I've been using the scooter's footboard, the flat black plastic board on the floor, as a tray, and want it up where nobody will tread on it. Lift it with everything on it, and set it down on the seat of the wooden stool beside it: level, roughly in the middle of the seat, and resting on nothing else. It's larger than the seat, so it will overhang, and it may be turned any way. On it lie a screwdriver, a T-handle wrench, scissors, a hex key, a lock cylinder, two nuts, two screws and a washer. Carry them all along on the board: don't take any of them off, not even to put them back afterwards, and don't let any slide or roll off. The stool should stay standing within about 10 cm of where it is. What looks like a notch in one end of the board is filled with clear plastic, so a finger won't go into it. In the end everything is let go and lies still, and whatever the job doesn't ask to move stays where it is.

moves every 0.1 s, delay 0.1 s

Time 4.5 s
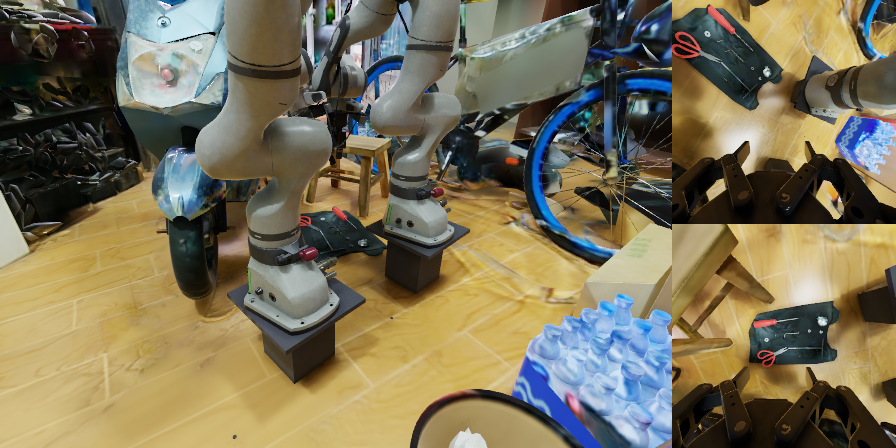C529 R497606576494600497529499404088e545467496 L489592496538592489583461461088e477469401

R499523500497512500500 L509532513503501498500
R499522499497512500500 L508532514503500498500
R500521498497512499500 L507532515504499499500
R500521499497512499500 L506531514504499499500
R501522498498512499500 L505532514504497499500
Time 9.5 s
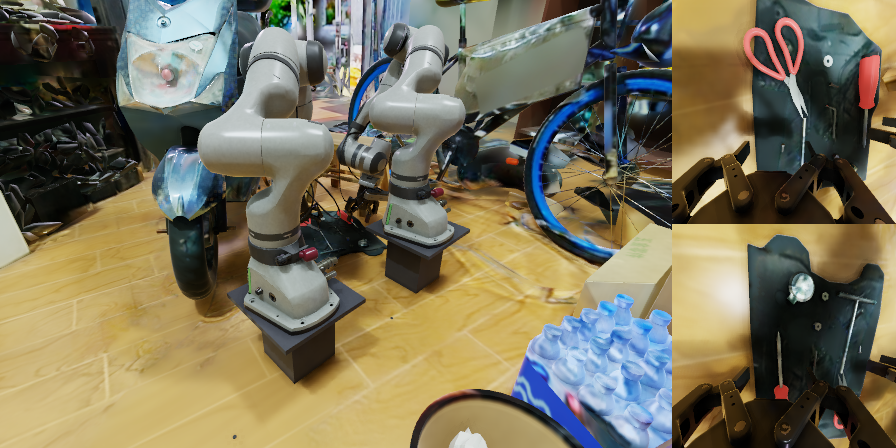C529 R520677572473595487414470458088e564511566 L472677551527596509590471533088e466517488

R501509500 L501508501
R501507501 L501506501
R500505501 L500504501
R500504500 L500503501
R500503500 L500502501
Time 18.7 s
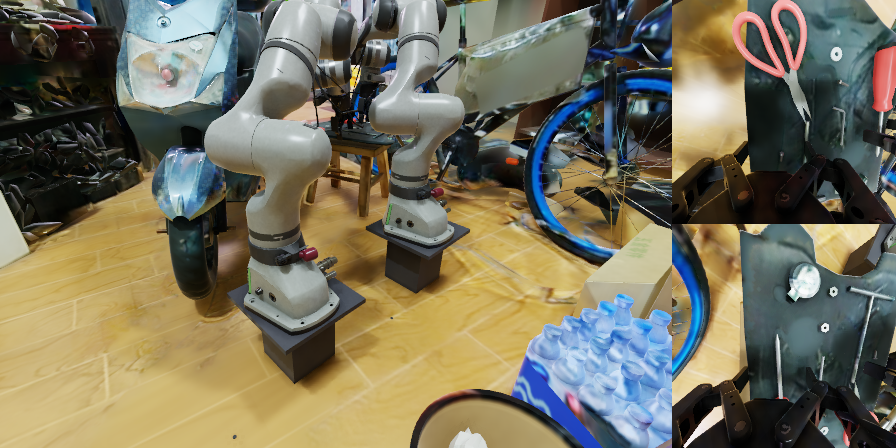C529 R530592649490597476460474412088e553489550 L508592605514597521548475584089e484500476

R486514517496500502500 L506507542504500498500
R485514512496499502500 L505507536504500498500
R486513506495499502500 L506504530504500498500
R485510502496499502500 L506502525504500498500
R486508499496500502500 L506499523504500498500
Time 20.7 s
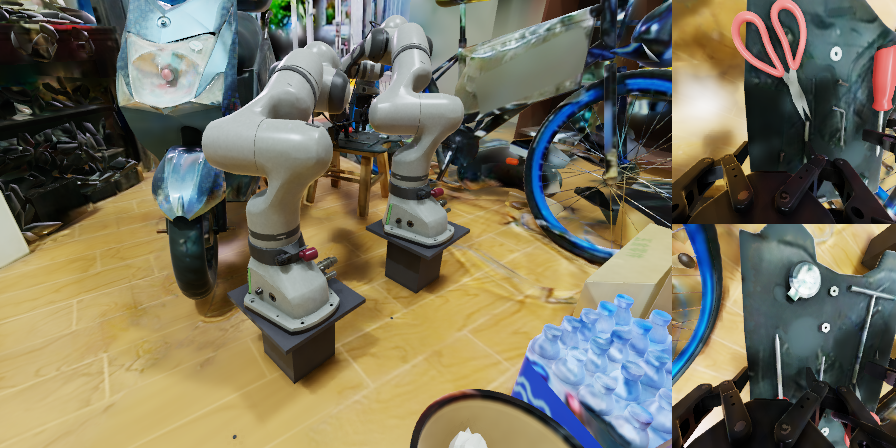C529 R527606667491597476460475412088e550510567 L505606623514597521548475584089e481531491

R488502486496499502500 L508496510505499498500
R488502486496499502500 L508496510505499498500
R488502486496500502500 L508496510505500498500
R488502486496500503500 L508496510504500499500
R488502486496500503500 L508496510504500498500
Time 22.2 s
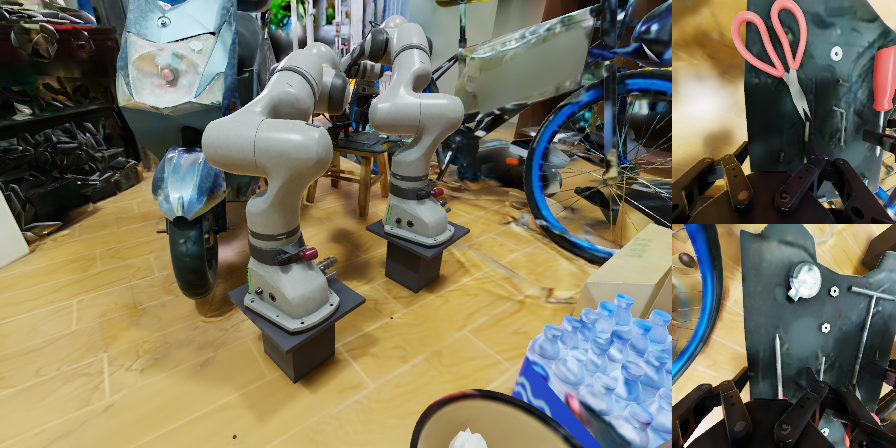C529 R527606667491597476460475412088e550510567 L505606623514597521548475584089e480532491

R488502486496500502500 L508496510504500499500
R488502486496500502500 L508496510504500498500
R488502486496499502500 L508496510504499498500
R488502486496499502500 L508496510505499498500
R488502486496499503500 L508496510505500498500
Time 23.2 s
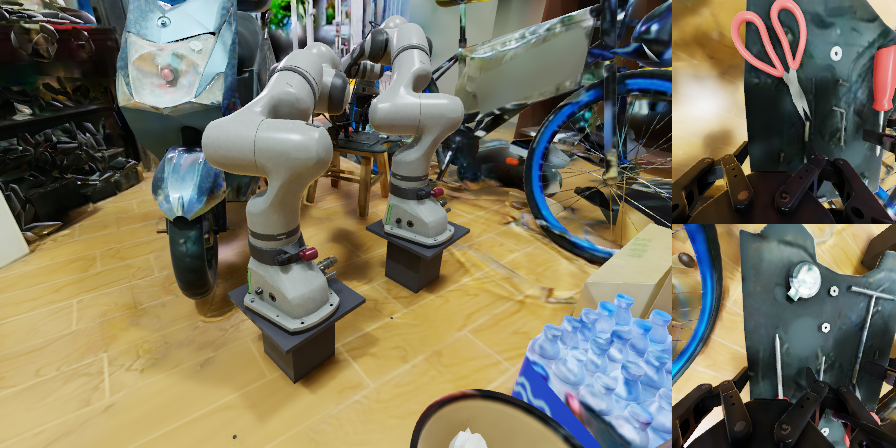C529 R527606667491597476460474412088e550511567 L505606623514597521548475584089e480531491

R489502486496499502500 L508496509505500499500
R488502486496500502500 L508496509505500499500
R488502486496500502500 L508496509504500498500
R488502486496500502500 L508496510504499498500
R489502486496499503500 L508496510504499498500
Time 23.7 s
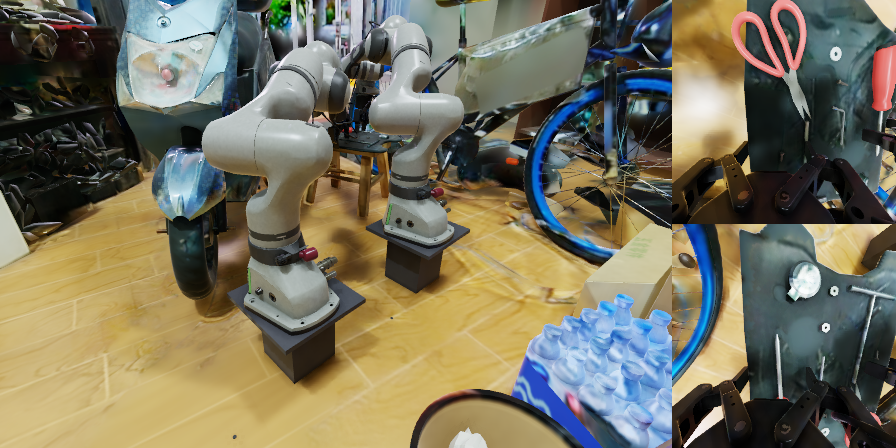C529 R527606667491597476460475412088e550510567 L505606623514597521548475584089e481531491

R489502486496499503500 L508496509504500498500
R489502486496499503500 L508496509504500498500
R488502486496500502500 L508496509504500498500
R488502486496500502500 L508496509504500498500
R494501492496500502500 L504498505504500498500
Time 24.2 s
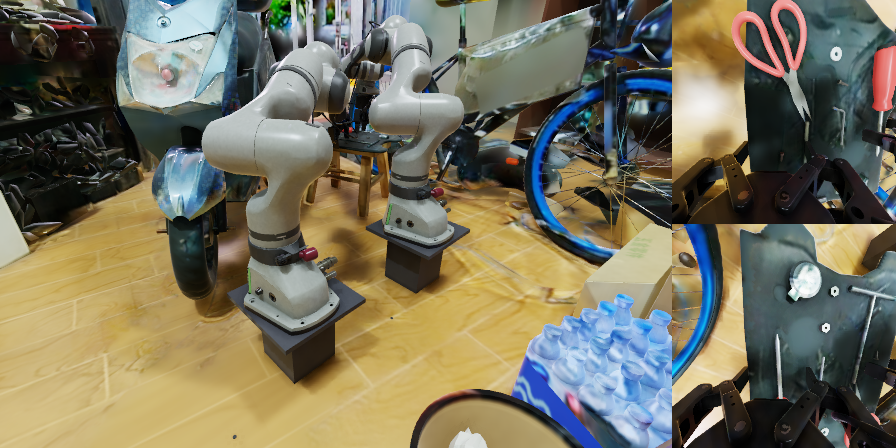C529 R527606667491597476460475412088e550511567 L505606623514597521548475584089e481530491

R500500499496499502500 L501500500504500498500
R501498502496499502500 L499498496504499499500
R502496506498500502500 L498496492
R502482506 L497481492
R501470500 L496468495
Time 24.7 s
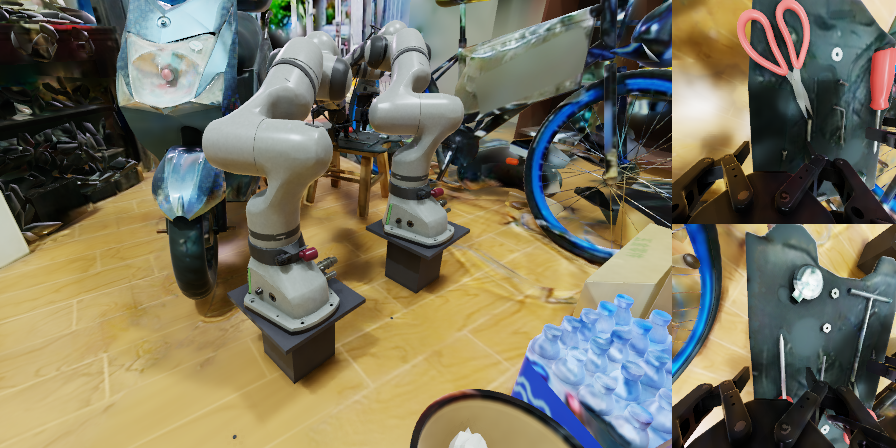C529 R528605668490596473461471413088e550514568 L505605622515596525547471583089e481522488

R501460489 L498459497
R501459480 L500459497
R501477484 L500476499
R500495494 L499493499
R499508501 L499503500
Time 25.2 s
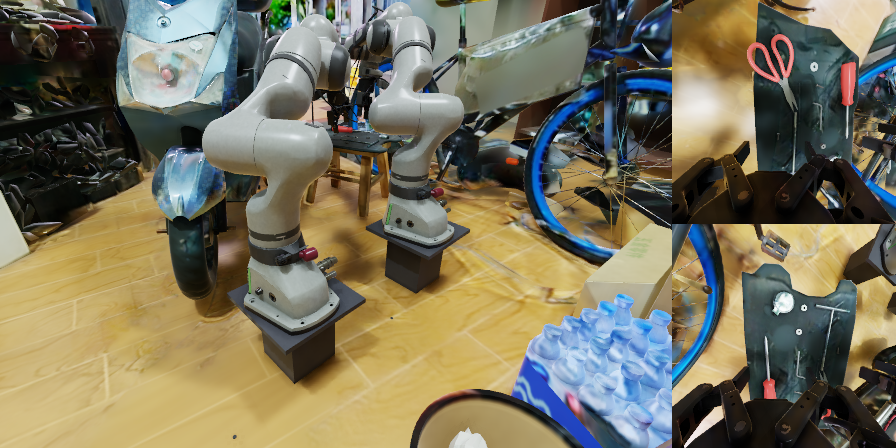C529 R529588663490596473461471413088e550504563 L504589621515596525548471583089e481516486

R499505502
R499497501 L500496499
R498498500 L499497499
L499499499
hold
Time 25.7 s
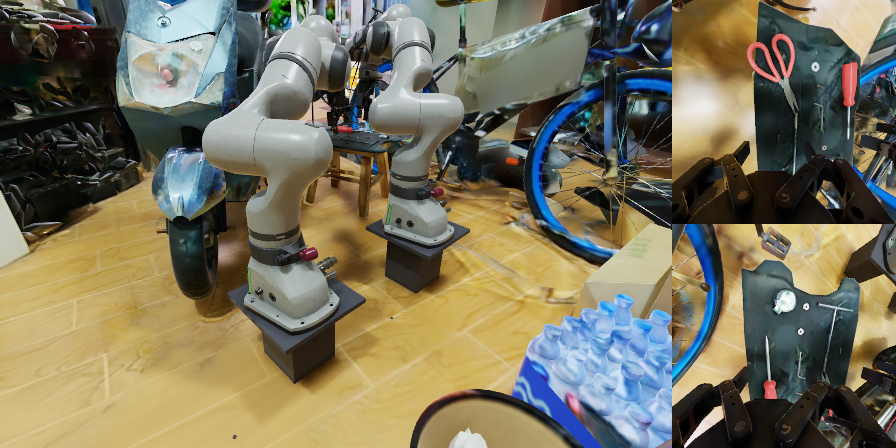C529 R529590663489596473461471413088e550505564 L504589621515596525547471583089e481516486

hold
hold
hold
hold
hold
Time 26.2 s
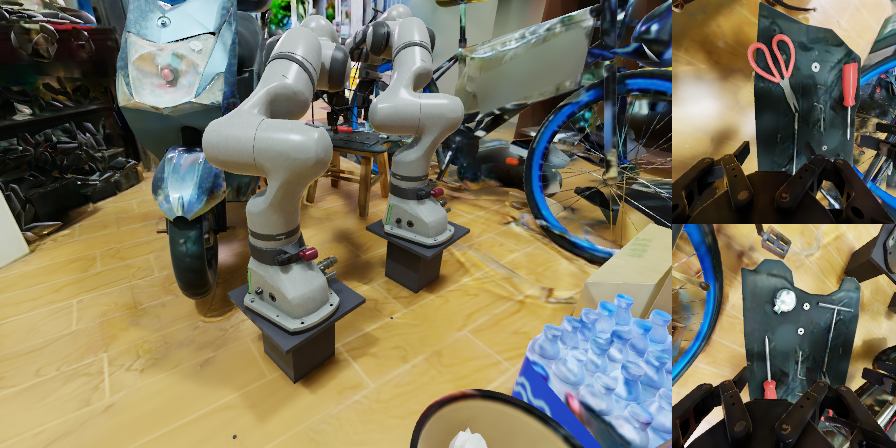C529 R528590663489596473461471413088e550505564 L504589621515596525547471583089e481516486

hold
hold
hold
hold
hold
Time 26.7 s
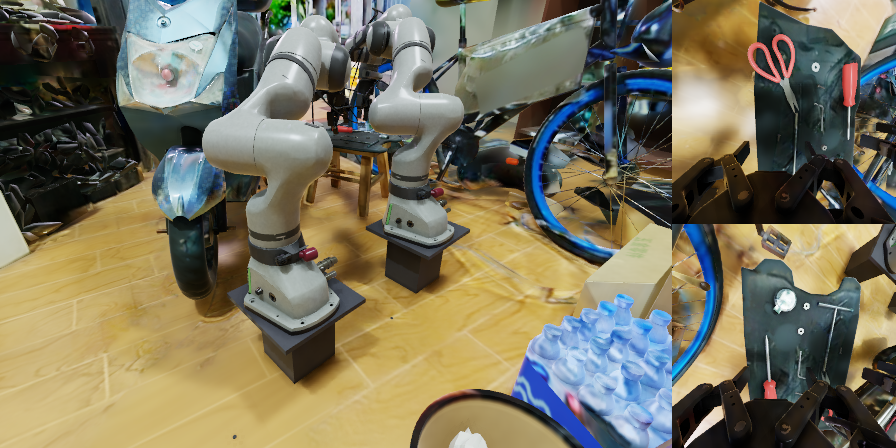C529 R528590663489596473461471413088e550505564 L504589621515596525547471583089e481516486

hold
hold
hold
hold
hold
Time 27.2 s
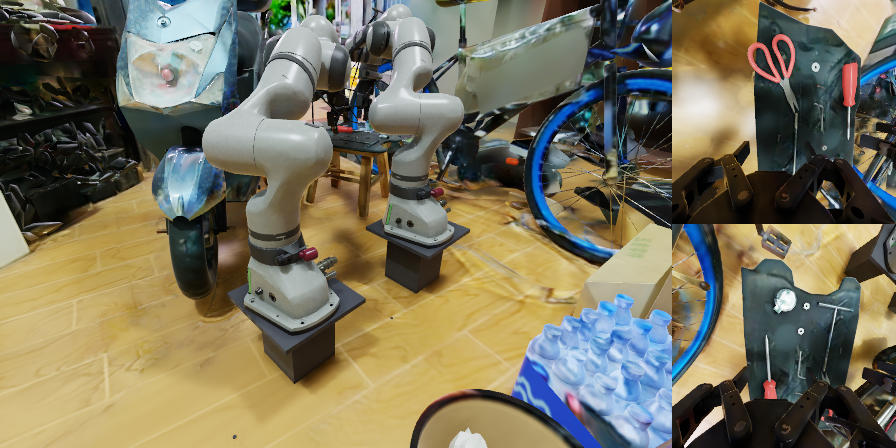C529 R528590663489596473461471413088e550505564 L504589621515596525547471583089e481516486

done
